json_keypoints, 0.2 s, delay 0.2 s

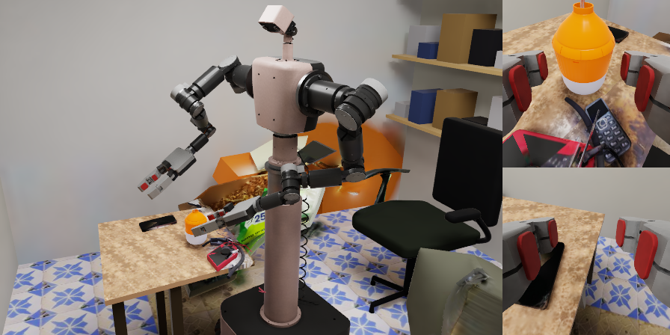R 453 -431 123, 85 7 -53, 7 -100 -2, 88. L 348 -68 86, 50 -72 -47, -83 -56 -3, 106. Base. Camera 1025 1386 912, -50 -80 -34, -85 53 0
{"right": {"points": [351.4, -439.4, 186.5, 449.1, -376.7, 124.6, 456.8, -484.4, 121.9]}, "left": {"points": [287.2, 19.2, 142.5, 295.3, -102.8, 84.1, 399.8, -32.4, 87.5]}, "base": [0.0, 0.0, 0.000]}

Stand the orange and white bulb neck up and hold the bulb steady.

{"right": {"points": [351.3, -439.4, 186.5, 449.0, -375.5, 124.5, 456.9, -485.6, 122.0]}, "left": {"points": [298.6, 2.5, 135.8, 306.8, -119.4, 77.0, 411.3, -49.1, 81.0]}, "base": [-0.1, 0.0, 0.000]}
